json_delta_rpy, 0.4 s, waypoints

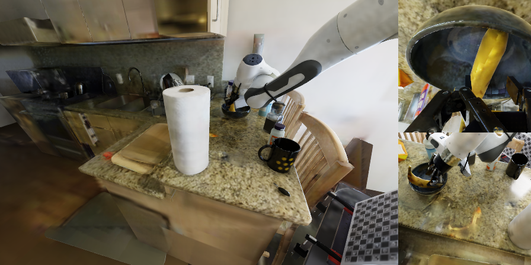R 773 -103 77, 49 -39 -78, 48 86 -13, 52. Camera 280 559 378, 67 -52 -53, -63 -78 -2

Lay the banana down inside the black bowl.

{"arm": {"position": {"x": -47.9, "y": 28.6, "z": 60.1}, "rotation": {"roll": 0.8, "pitch": 1.4, "yaw": -0.5}}}
